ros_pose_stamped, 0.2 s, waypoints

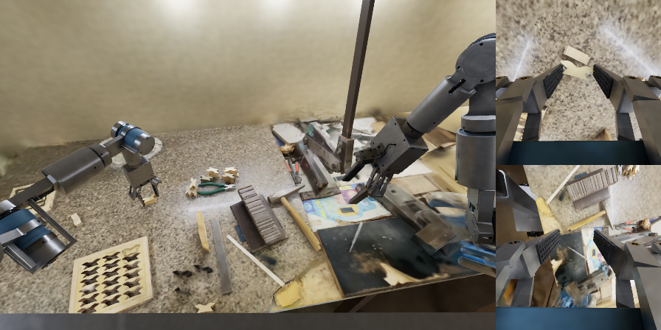R 436 -270 327, 14 19 -97, 99 0 14, 59. L 615 384 56, 9 11 -99, 73 -69 0, 54. Base. Camera 50 -4 806, 71 0 -71, 0 -100 0
right_pose: {position: {x: 0.4364, y: -0.2700, z: 0.3272}, orientation: {x: -0.696, y: -0.708, z: -0.116, w: 0.017}}
right_gripper: {position: 0.0590}
left_pose: {position: {x: 0.6147, y: 0.3838, z: 0.0556}, orientation: {x: -0.916, y: -0.394, z: -0.065, w: 0.030}}
left_gripper: {position: 0.0537}
base: {forward: 0.0000, left: 0.0000, turn_left: 0.000}

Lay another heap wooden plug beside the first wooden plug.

right_pose: {position: {x: 0.4365, y: -0.2700, z: 0.3276}, orientation: {x: -0.697, y: -0.707, z: -0.119, w: 0.019}}
right_gripper: {position: 0.0604}
left_pose: {position: {x: 0.6150, y: 0.3841, z: 0.0574}, orientation: {x: -0.914, y: -0.398, z: -0.065, w: 0.028}}
left_gripper: {position: 0.0134}
